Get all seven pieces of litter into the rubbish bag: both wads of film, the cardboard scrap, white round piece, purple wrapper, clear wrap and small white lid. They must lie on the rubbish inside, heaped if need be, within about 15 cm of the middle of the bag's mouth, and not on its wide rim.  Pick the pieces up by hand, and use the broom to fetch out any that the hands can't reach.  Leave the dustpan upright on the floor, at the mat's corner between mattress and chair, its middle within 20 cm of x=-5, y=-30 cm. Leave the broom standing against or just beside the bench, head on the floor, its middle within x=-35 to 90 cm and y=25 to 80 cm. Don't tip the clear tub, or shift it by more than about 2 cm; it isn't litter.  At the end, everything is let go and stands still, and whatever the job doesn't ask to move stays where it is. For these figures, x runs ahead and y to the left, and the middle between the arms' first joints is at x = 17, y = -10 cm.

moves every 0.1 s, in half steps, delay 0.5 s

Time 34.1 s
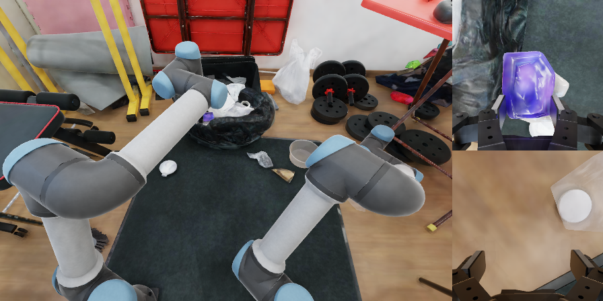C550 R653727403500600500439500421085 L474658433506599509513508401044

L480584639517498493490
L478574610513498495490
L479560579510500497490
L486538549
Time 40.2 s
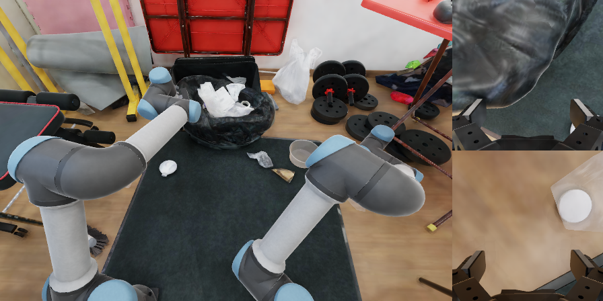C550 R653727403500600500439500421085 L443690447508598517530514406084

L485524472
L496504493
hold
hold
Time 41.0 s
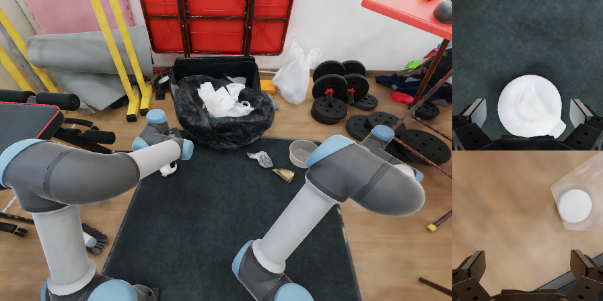C550 R653727403500600500439500421085 L430723419500600500546500411084

L513532502
L513534502498498501500
L510526501
L507528501
L503530501
L502538499
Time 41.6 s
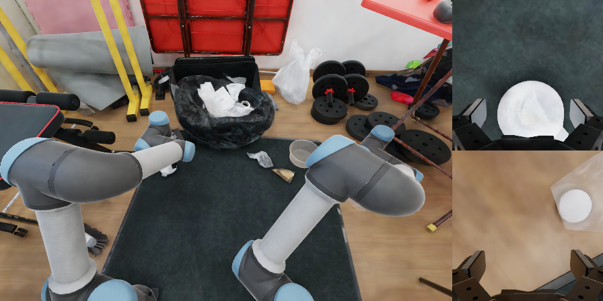C550 R653727403500600500439500421085 L432726419500600501547501412084

L502538499
L501528497
L489516492
L479508486
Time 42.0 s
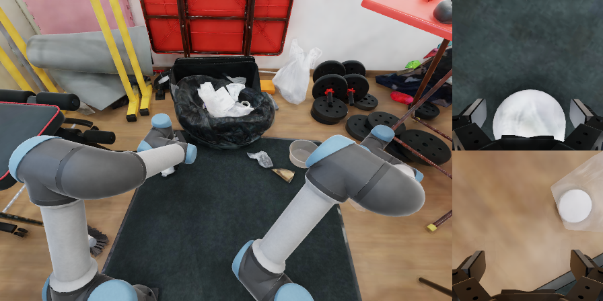C550 R653727403500600500439500421085 L433730420499600500548500412084

L476506486
L487504493
L496502497
hold
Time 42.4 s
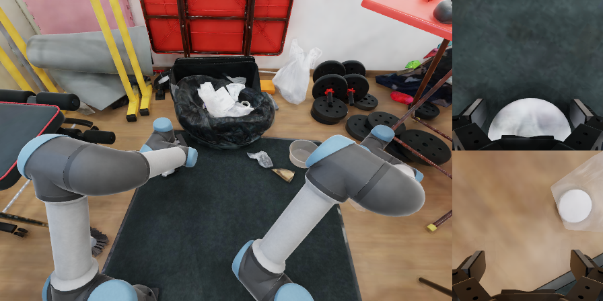C550 R653727403500600500439500421085 L433735420499600500548500412084

hold
L500500500500500500481
L500500500500500500481
L500500500500500500482
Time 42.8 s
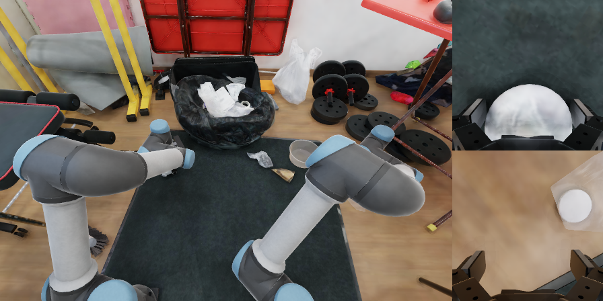C550 R653727403500600500439500421085 L430736418499600500548500412084

L500502500500500500485
L500502500500500500486
L500502500500500500486
hold
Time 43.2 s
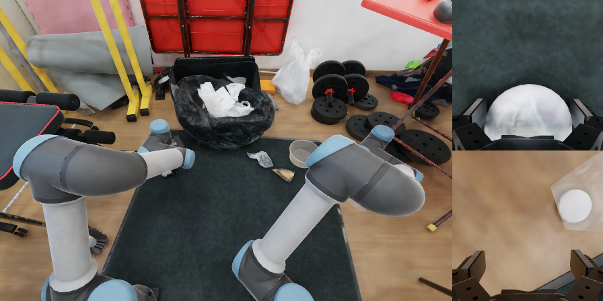C550 R653727403500600500439500421085 L430736418499600500548500412082

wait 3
L500472500
L500442500
L514412517502496499490
L528404535504492498490
L542398552504488498490
L547396557504486498490
L550396559504486498490
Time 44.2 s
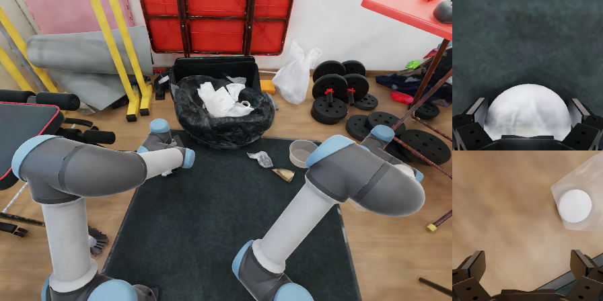C550 R653727403500600500439500421085 L430733418499600500548500412080

L549396557504486498490
L548396556504488498490
L550398555503488496490
L550400555503486496490
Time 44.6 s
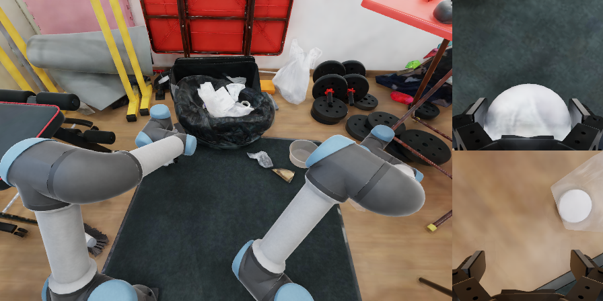C550 R653727403500600500439500421085 L435717424500600501552501415080

L551400556504486498490
L548402556504486498490
L549402557504488498490
L548404556503486496490
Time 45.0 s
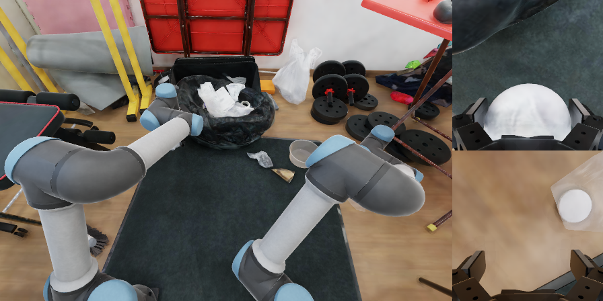C550 R653727403500600500439500421085 L443699434501600503560502420080

L550402555504486498490
L550402555504486498490
L550402555504488498490
L533440535502492499490
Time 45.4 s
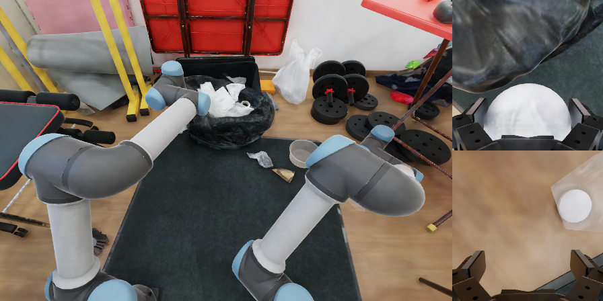C550 R653727403500600500439500421085 L452681445502600505566503425080

L514476513
hold
hold
hold
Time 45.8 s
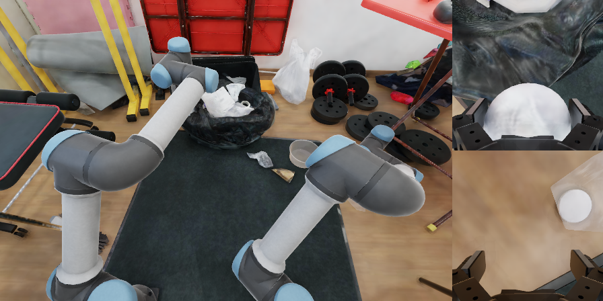C550 R653727403500600500439500421085 L460663455502600507573503432080

hold
hold
hold
hold
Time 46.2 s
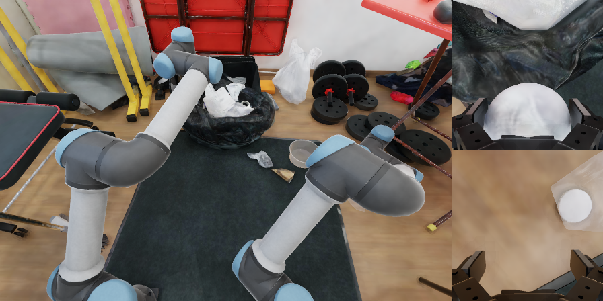C550 R653727403500600500439500421085 L463658458502600508575504433080

hold
L507502510499496498490
L524514532503486496490
L548534563505472493490
L565552586509458491490
L578568597508450489490
L578576594507450487490
L574578582506454485490
L559568563505462488490
L540548540502474492490
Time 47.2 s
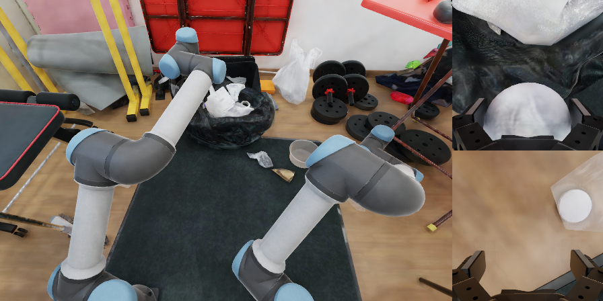C550 R653727403500600500439500421085 L469661465504599511582503443080

L517526518501488497490
L506512506
L501508502
L501504502
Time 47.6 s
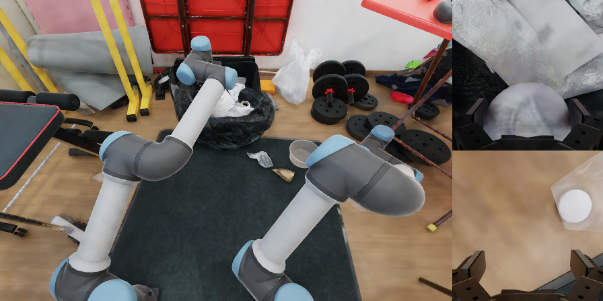C550 R653727403500600500439500421085 L482673481508598517595497470081

L500506500
L500506500
L498506501
hold
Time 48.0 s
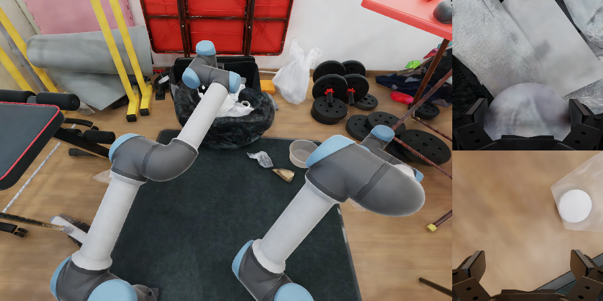C550 R653727403500600500439500421085 L486677485509598519597495478080

hold
L498506501
L498506501
L498504501
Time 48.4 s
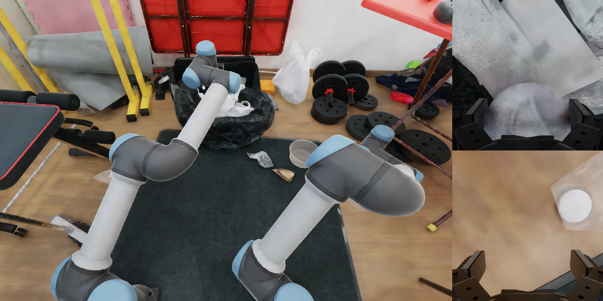C550 R653727403500600500439500421085 L486677484509598519597495478080

hold
hold
L498506501
L498506501
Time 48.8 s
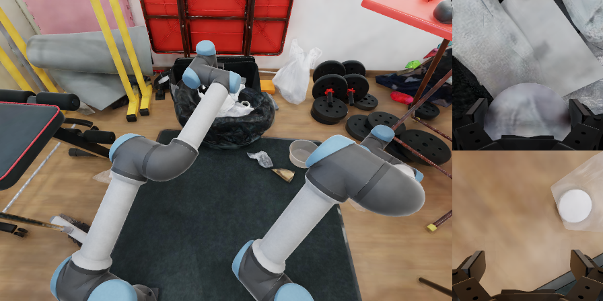C550 R653727403500600500439500421085 L486677485509598519597495478080

L500504500
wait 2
L498514501
L498526501
L498532501
L498528501
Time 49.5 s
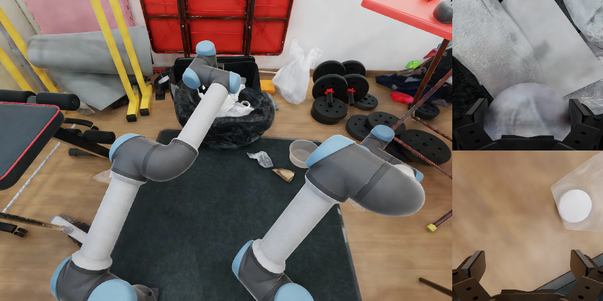C550 R653727403500600500439500421085 L486677485509598519597495478080

L498526501
L498526501499502498490
L498516501
L498518501
L497524499
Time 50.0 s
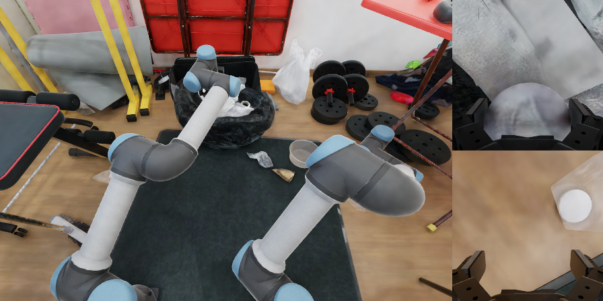C550 R653727403500600500439500421085 L486682485509598518597495478080

L497530499
L497528499
L498528501
L498526501
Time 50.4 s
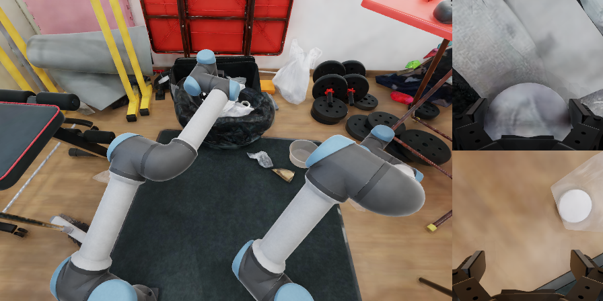C550 R653727403500600500439500421085 L486687485510598518597495477080

L498514501
L498504501
L498496501
L498496501502500499514
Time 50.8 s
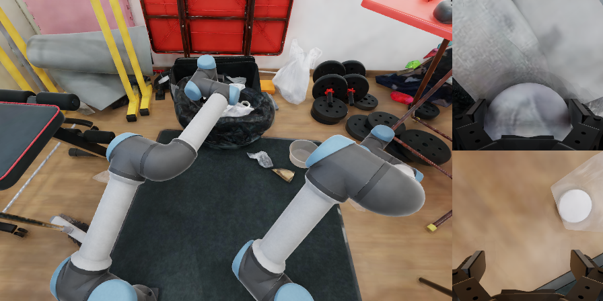C550 R653727403500600500439500421085 L486693485509598517597495477080

L498496501
L498496501
L498494501
L497496499
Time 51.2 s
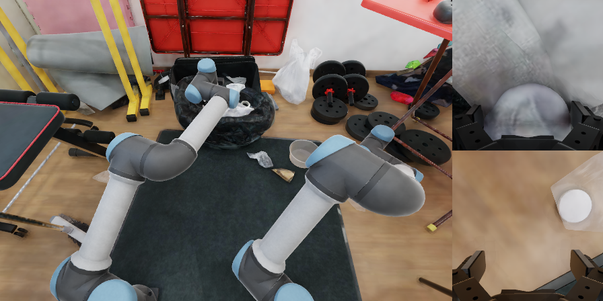C550 R653727403500600500439500421085 L486696485510598518597495477080

L497496499
L498496501
L498496501
L498496501
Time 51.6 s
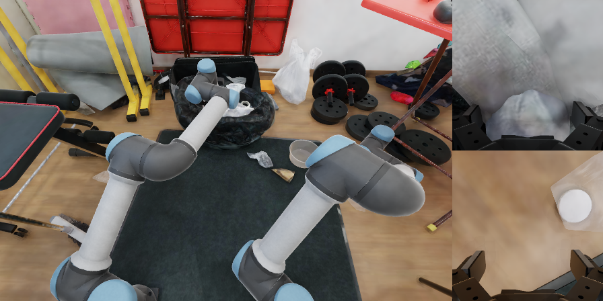C550 R653727403500600500439500421085 L486696485510598518597495477085

hold
hold
L497470504
L498442508
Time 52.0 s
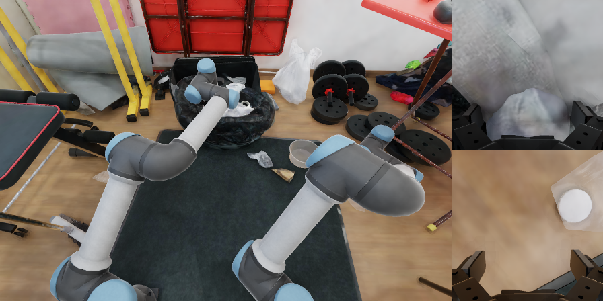C550 R653727403500600500439500421085 L486696485510598518597494477085

L491422487
L485426460
L486452462
L496476484
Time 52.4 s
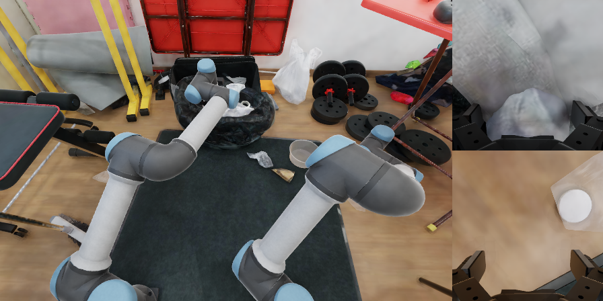C550 R653727403500600500439500421085 L486695485510598518597494477085

hold
hold
hold
L488482495500498500500
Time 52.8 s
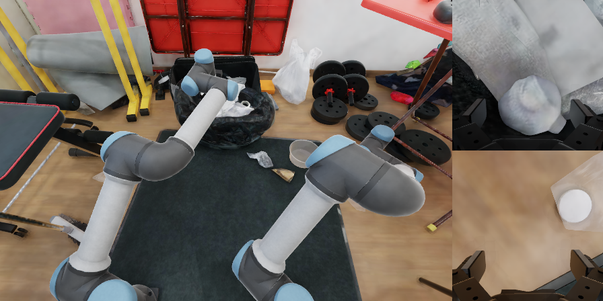C550 R653727403500600500439500421085 L484683481510598518597495477085

L453432480498494501500
L400360454499490503500
L350296420499486503500
L314256380499482503500
L372336410500486500500
L365332385500486500500
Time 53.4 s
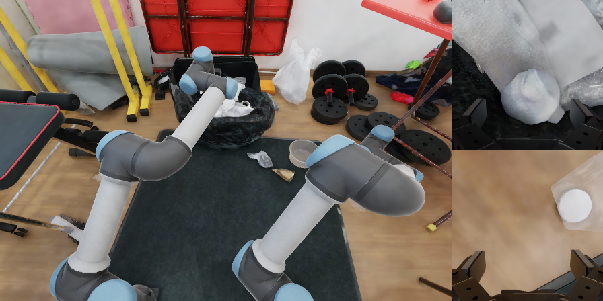C550 R653727403500600500439500421085 L482679480510598518597495478085

L345316345498484501500
L365338364498486501500
L376358351499486503500
L377364328499484503500
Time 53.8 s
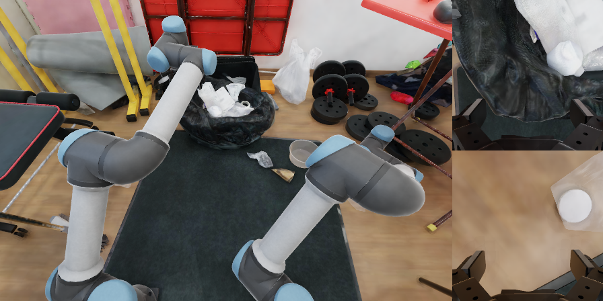C550 R653727403500600500439500421085 L456644465507598518599496487085

L394382351498486501500
L419410368500490500500
L433430381498492501500
L434430379500492500500
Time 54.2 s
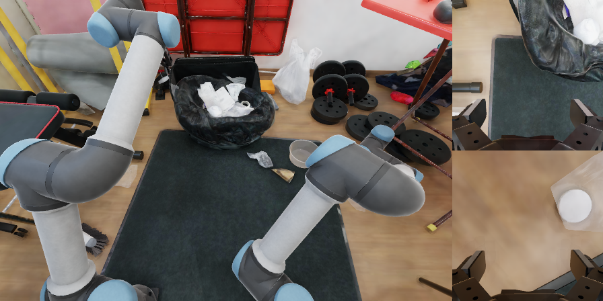C550 R653727403500600500439500421085 L432615441505598518600496495085

L470472446
L491494487
L499502498
hold
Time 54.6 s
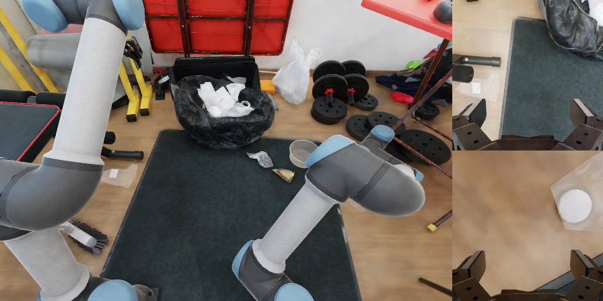C550 R653727403500600500439500421085 L415595415503598517600497503085

hold
hold
hold
R504498478500510500500
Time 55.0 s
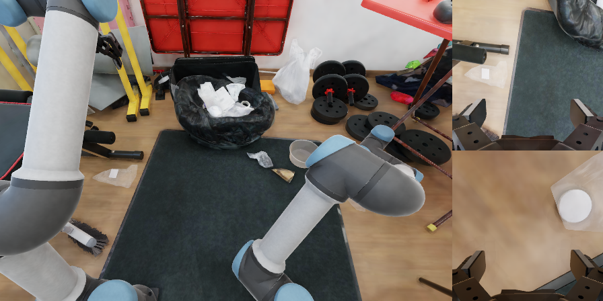C550 R653727403500600500439500421085 L409589404502598517600497506085

R508496427500536500500
R507492383500560500500
R504492391500556500500
R502492442502530499500
R502496483502508499500
R502496499
R503496496
R504496498
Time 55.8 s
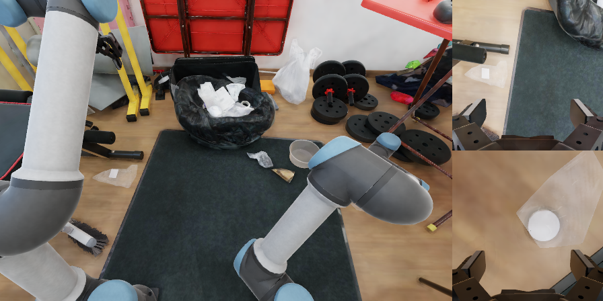C550 R654727389500600499422499437085 L409589404502598517600497506085

R504496498
R502496499
hold
hold
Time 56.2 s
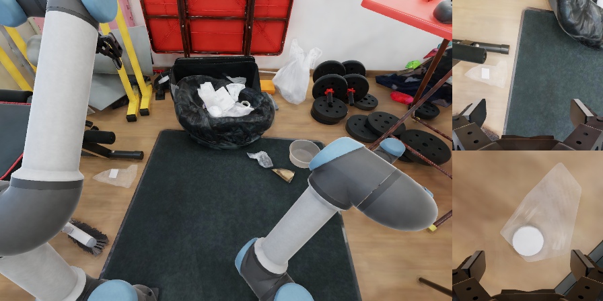C550 R654727385500600500418500443085 L409589404502598517600497506085

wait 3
R502520499
R502556499
R499572498500498500500
R497550499
R497520499
R499508498
R499508498
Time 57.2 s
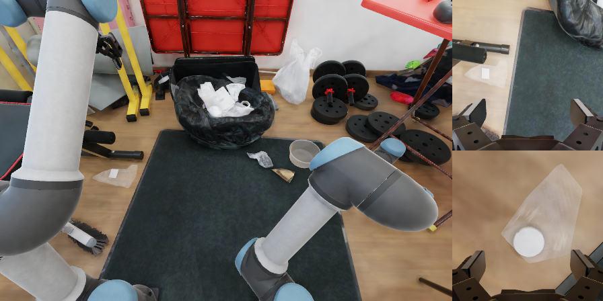C550 R655728385500600500417500444085 L409589404502598517600497506085

R499508498
R497508499
R497508499
R498504501
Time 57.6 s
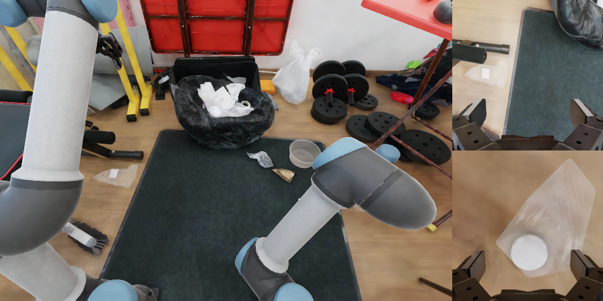C550 R655735384501600500418501443085 L409589404502598517600497506085

hold
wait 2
R498504501498500501469
R498504501499500503469
R499506503498500501472
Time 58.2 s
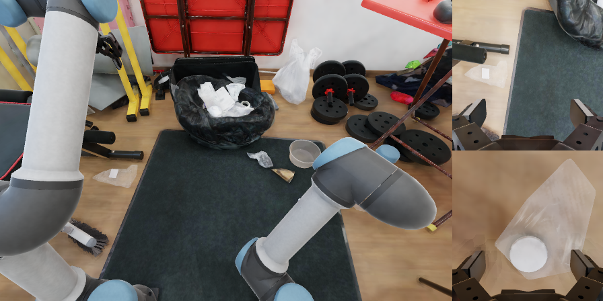C550 R654736384500600500418500443085 L409589404502598517600497506085

R501504502500500500487
hold
R501502502
R501504502
hold
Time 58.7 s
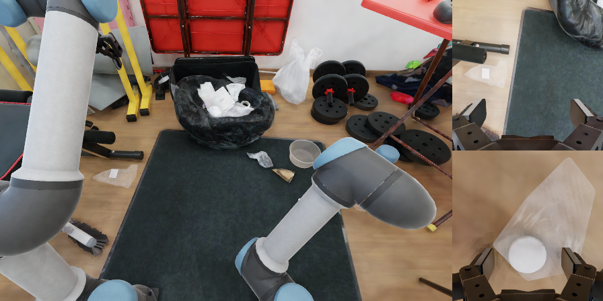C550 R654736384499600499418499443061 L409589404502598517600497506085

R500504500
R500500500
hold
R500498500
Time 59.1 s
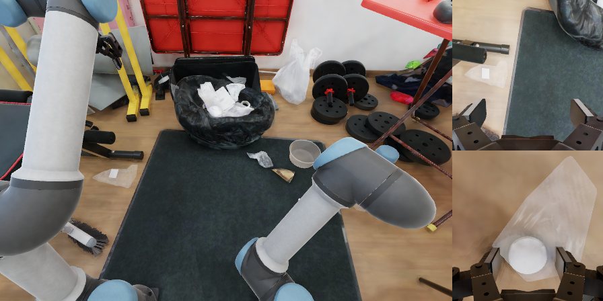C550 R654737384499600499418499443054 L409589404502598517600497506085

R500496500
R499494498
R500494500
R500494500
R501494502
R500494500
R503488501
R503480501
R504482503
R504486503
R504492503501500497468
R503492501501500497468
R503492501502500499470
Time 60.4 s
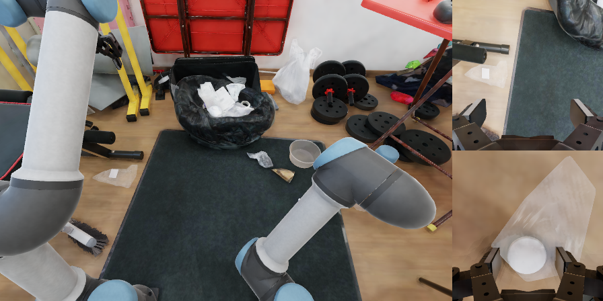C550 R654737384499600499418499443054 L409589404502598517600497506085

R501492502502500499485
R501492502502500499486
R503492501501500497486
R503492501
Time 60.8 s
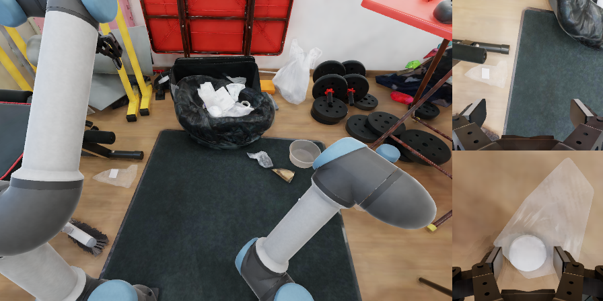C550 R654736384499600499418499443044 L409589404502598517600497506085

R503492501
R501494502
R501494502
R499466503
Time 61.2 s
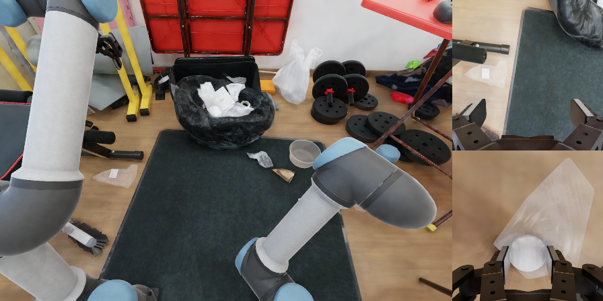C550 R654735384499600500418499443036 L409589404502598517600497506085

R499438503
R485416526500492500490
R471414552502486499490
R458414573502480499490
R454414579501478497490
R453416580501478497490
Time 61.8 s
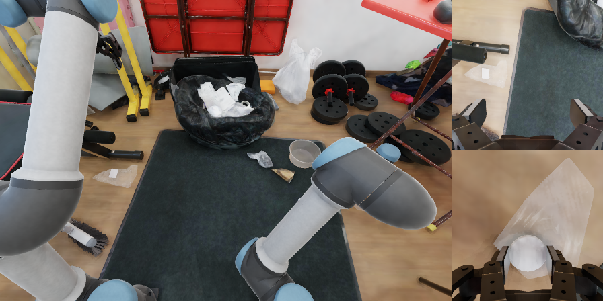C550 R654733384500600500418500443036 L409589404502598517600497506085

R452416583501478497490
R451416581504478498490
R452416583502478499490
R453418580502478499490
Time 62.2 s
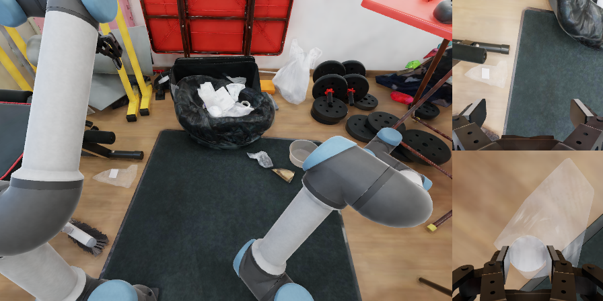C550 R649718393500600500423500436036 L409589404502598517600497506085

R451418581501478497490
R450420580501478497490
R451422581502478499490
R453424580502478499490
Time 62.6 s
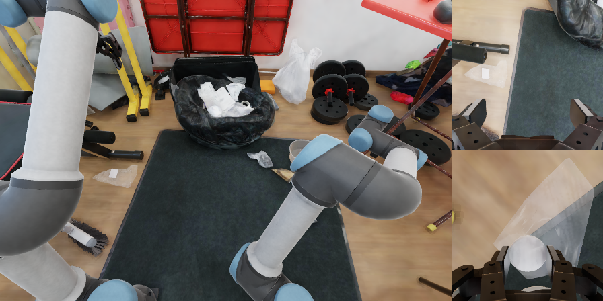C550 R640704408501600501433501426036 L409589404502598517600497506085

R451426581502478499490
R451426581500478500490
R451426581500478500490
R450426580500478500490
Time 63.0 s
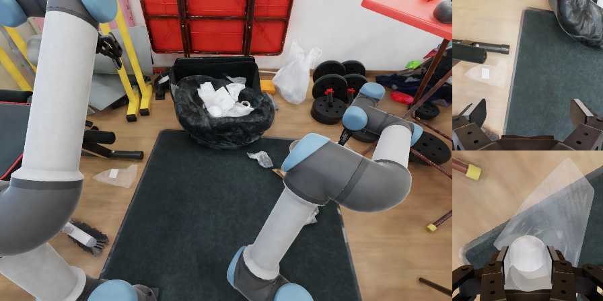C550 R631689422502600502443502418036 L409589404502598517600497506085

R448426581501478497490
R450426580499478498490
R451428581499478498490
R469456551500486500490
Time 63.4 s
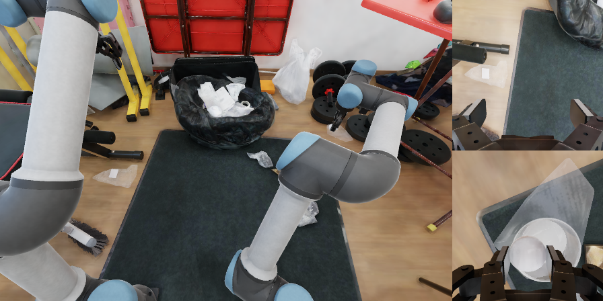C550 R622674437502600503455503411036 L409589404502598517600497506085

R486486524500492500490
hold
hold
hold
